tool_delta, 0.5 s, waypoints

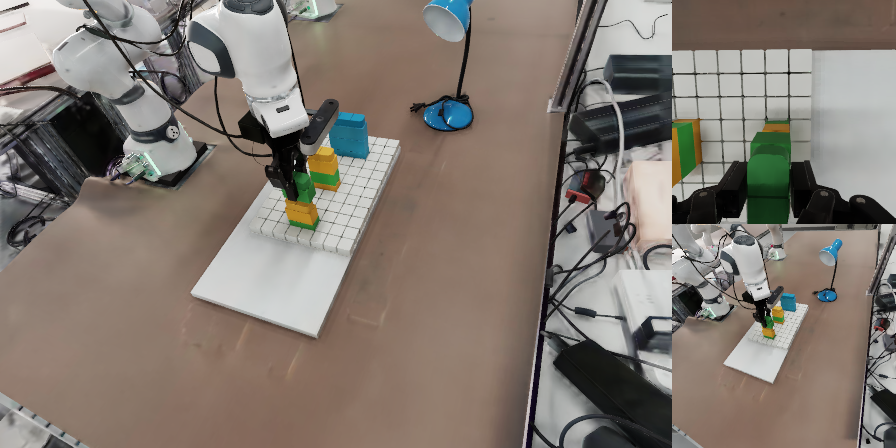R -149 561 596, -1 100 1, -37 1 -93, 31. Camera 722, -9 75 65, 99 12 0

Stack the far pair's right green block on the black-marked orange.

R493500503499500501469
